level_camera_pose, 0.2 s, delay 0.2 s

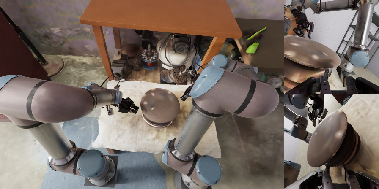R 273 796 521, -63 60 -49, 14 71 69, 32. L -26 795 435, 90 19 -39, -29 -41 -86, 32. Camera 951, 1 82 57, 100 -2 0
R568699380437560451514571569032 L494699359590519461471459414032

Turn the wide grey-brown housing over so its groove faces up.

R568699381425544451515584553032 L494699358598501482485449415032
